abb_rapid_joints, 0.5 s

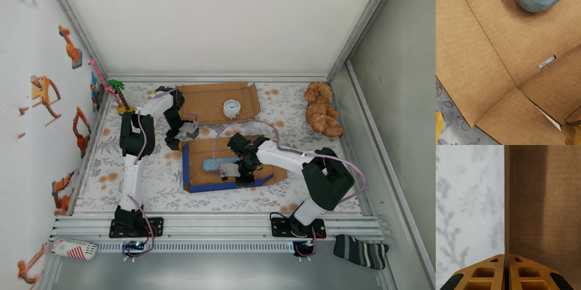R joints 45 92 55 -50 -17 -51, 166 -84 49, -16 24 -96, 98 10 -14, 2. L joints -17 138 115 -87 24 101, 356 141 37, -41 -32 -85, -87 43 26, 92. Camera -179 -1 946, 50 0 -87, 0 -100 0
T_ROB_R: MoveAbsJ [45.3,92.2,55.0,-49.6,-16.8,-50.8], vmax, fine, tool0;
T_ROB_R: g_MoveTo 2.4;
T_ROB_L: MoveAbsJ [-17.4,138.3,114.8,-87.0,23.8,101.3], vmax, fine, tool0;
T_ROB_L: g_MoveTo 92.4;

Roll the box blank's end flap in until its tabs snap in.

T_ROB_R: MoveAbsJ [47.0,89.6,52.4,-45.5,-13.6,-49.9], vmax, fine, tool0;
T_ROB_R: g_MoveTo 0.0;
T_ROB_L: MoveAbsJ [-19.0,137.7,114.3,-87.7,21.9,105.2], vmax, fine, tool0;
